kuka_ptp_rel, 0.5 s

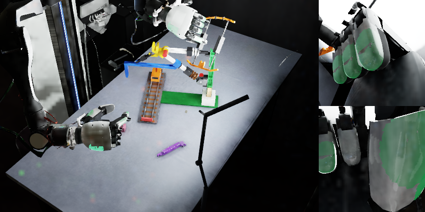R joints -77 -55 86 11 82 36, 434 -260 217, -4 95 31, -100 -3 -2, 37, tips 33 103 74, 35 42 79, 22 75 8, 38 73 -4, 53 71 -16. L joints -8 -82 55 87 64 25, 536 69 332, 46 19 -87, 85 -37 37, 12, tips 28 -92 77, 26 -53 78, 19 -74 16, 36 -73 4, 52 -73 -7. Camera 999 -866 1044, -40 59 -70, 83 56 0

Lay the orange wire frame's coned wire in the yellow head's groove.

R: GRIP(43.5)
L: PTP_REL {A1 7.10, A2 -3.29, A3 -2.95, A4 6.13, A5 -9.37, A6 7.11}
L: GRIP(0.8)
